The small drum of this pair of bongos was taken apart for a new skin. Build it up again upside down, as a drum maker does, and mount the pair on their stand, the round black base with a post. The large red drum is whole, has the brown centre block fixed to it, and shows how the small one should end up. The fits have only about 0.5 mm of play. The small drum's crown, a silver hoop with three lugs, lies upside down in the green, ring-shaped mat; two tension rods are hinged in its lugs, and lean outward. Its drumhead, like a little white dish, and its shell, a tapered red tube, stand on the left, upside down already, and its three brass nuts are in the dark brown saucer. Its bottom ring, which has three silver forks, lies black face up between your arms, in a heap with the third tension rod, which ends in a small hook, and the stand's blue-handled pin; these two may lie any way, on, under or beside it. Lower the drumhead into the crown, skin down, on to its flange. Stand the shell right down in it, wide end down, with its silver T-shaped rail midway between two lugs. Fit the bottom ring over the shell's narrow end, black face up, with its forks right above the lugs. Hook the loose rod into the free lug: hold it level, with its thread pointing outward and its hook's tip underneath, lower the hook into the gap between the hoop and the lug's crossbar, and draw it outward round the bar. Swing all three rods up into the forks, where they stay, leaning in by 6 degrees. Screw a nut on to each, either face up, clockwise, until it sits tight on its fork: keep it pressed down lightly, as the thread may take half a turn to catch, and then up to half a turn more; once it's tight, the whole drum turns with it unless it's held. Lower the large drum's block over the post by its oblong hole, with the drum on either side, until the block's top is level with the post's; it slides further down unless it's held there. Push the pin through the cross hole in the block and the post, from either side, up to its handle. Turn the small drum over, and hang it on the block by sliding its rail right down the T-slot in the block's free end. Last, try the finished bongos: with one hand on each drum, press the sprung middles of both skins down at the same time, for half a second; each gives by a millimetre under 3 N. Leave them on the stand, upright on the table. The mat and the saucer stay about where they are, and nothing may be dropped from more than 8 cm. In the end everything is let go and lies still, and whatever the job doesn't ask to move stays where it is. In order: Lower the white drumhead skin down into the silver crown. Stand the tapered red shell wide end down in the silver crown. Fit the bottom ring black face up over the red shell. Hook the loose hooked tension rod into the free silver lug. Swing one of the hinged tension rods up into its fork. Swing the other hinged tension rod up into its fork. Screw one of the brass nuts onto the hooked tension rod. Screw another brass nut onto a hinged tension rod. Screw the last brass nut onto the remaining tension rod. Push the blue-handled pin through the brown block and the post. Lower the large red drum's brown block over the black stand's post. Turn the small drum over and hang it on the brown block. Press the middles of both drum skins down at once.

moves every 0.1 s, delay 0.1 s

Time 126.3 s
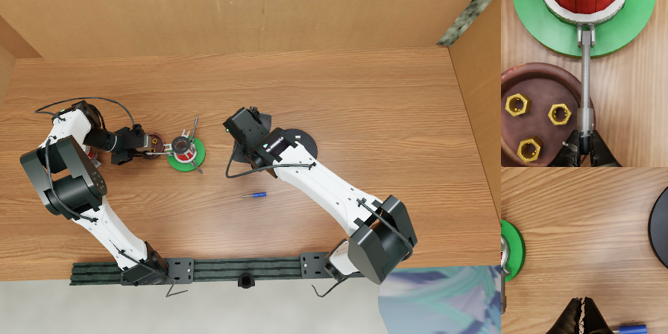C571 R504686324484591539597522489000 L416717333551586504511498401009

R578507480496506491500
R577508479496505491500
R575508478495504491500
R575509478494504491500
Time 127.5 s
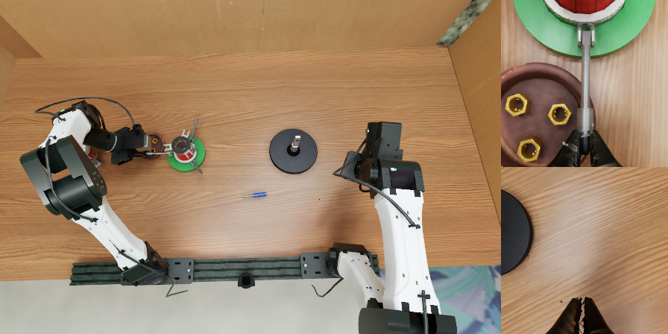C571 R570681309512593535594501465000 L416717333551586504511498401009

R502513495495496502500
R497512497495497502500
R497512497495498502500
R497512497496499502500
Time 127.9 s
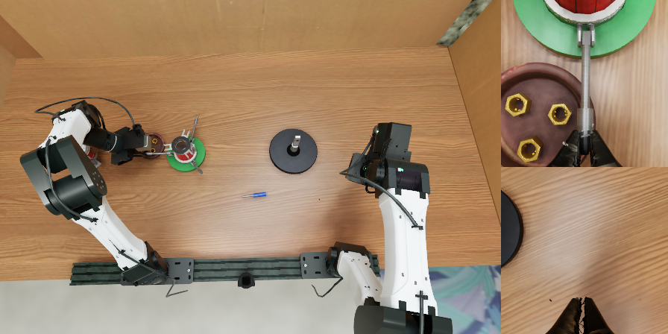C571 R572681309512593535595500468000 L416717333551586504511498401009

R497512497496499502500
R498512497496499502500
R499508499497499502500
R499505500
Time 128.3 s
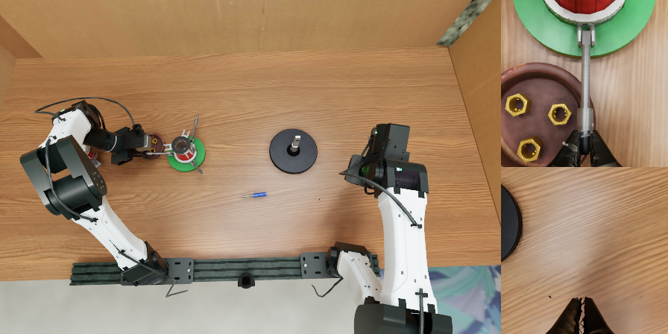C571 R571684308510594532595500469000 L416717333551586504511498401009

R500502500
hold
hold
hold
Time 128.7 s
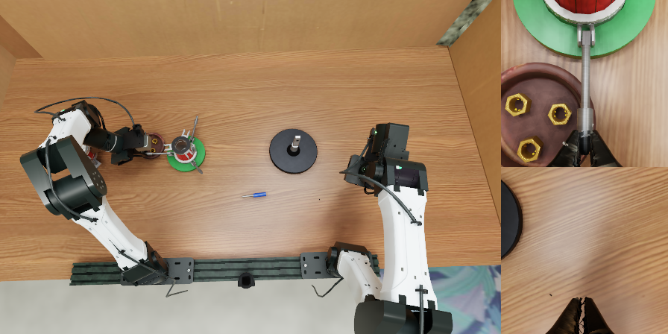C571 R571684308509594531595501469000 L416717333551586504511498401009

hold
L502500498499500504492
L504500495497500509492
L505497494497500513492
L503494495497500517492
L503493495496500519492
L502493495495499519492
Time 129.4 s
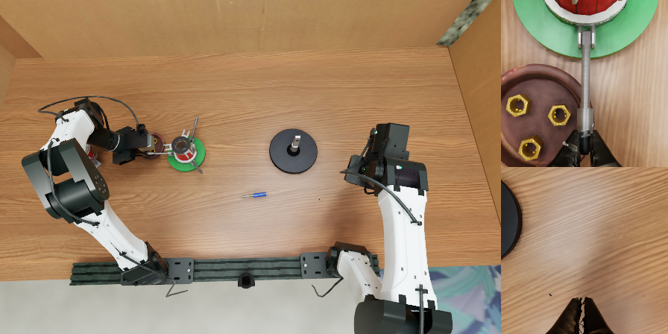C571 R571684308509594531595501469000 L417715333542591504513499401009

L502493494495499519492
L502494494496499519492
L502494494496499519492
L502494494496499520492
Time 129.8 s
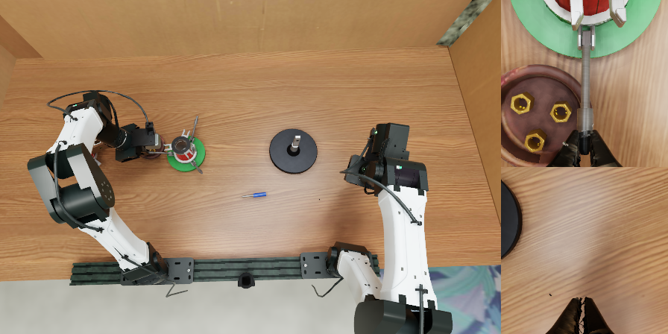C571 R571684308509594531595501469000 L418712333528596502513498401009

L502494494496499520492
L502494494497499520492
L502495493497499520492
L502495491496499520492
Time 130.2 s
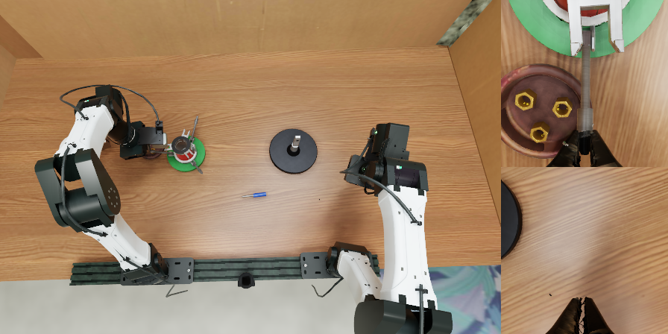C571 R571684308509594531595501469000 L420710333512599501514499401009

L502493495497499520492
L501491498498499520492
L501491499499498521492
L501492500499498521492
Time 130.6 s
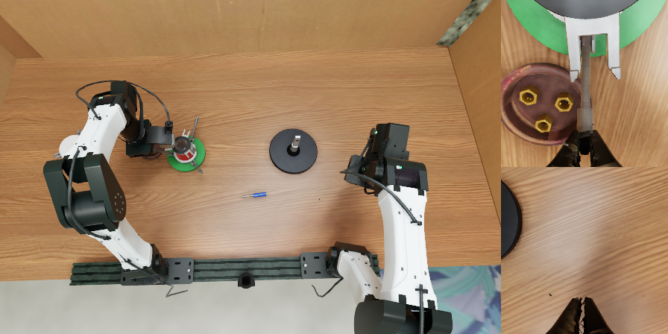C571 R571684308509594531595501469000 L422708333497600500513500401009

L501495499498498521492
L501499499497498521492
L501499499497498521492
L501499499497498521492
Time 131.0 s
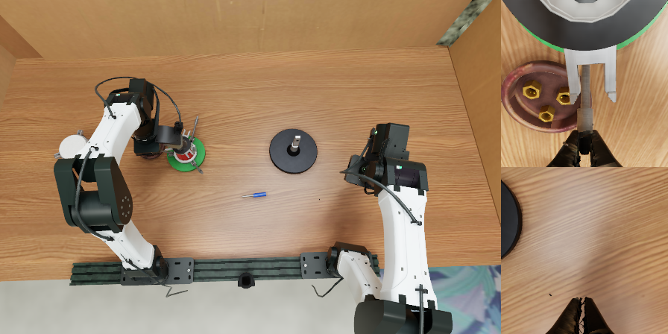C571 R571684308509594531595501469000 L424706333480598499513501401009

L501499499498498520492
L500500499498498521492
L500500499498498521492
L500500500497499521492
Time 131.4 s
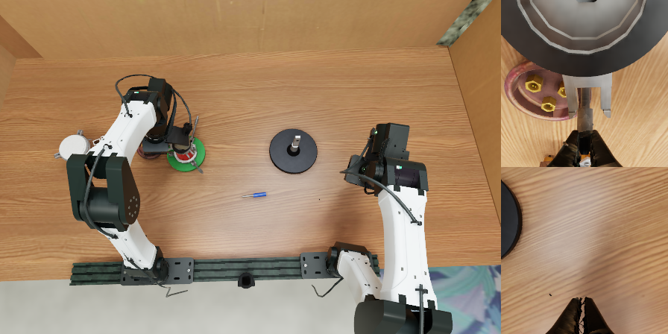C571 R571684308509594531595501469000 L427704333465594497513502401009

L501498500498499521492
L501495501500499521492
L501495501501499516492
L500496502501500511492
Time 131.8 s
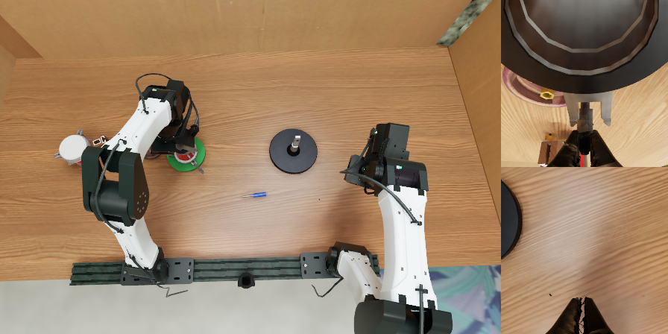C571 R571684308509594531595501469000 L428703333451587495514503401009

L499498503501500507492
L499498503500501506492
L499498503500501506492
L500497503501501506492
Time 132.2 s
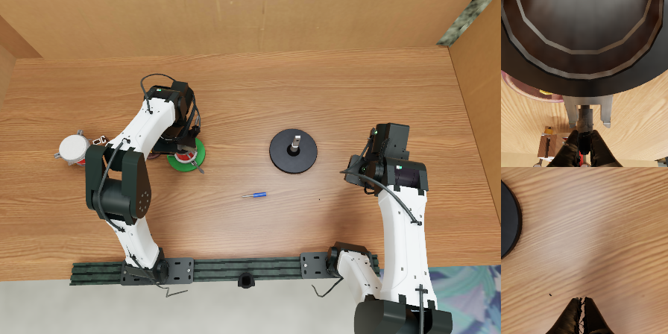C571 R571684308509594531595501469000 L428703333449586495515503401009

L499498503501501505492
L499498502501500503492
L499499502
hold
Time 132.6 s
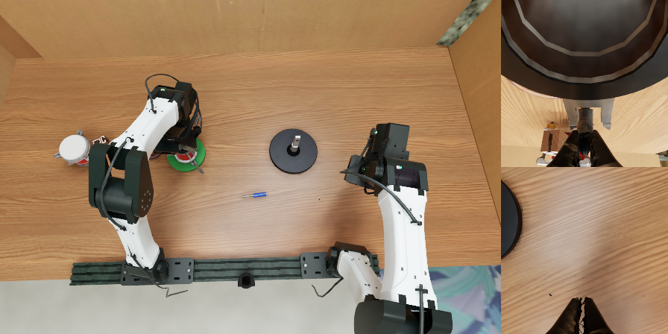C571 R571684308509594531595501469000 L428703333446584495514503401009

hold
hold
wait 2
L501497500501500503492
L503496500501500505492
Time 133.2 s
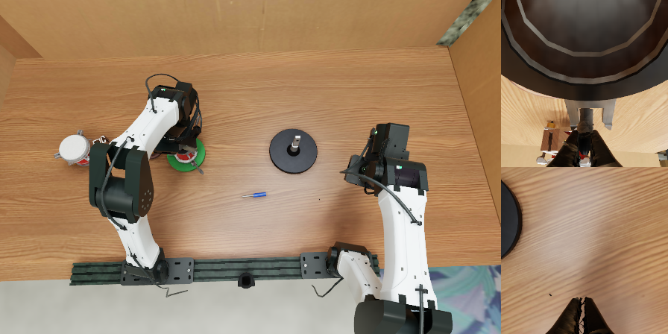C571 R571684308509594531595501469000 L428703333445584495514504401009

L504496500502500507492
L504496500502500508492
L505497499502499507492
L507497500502499506492
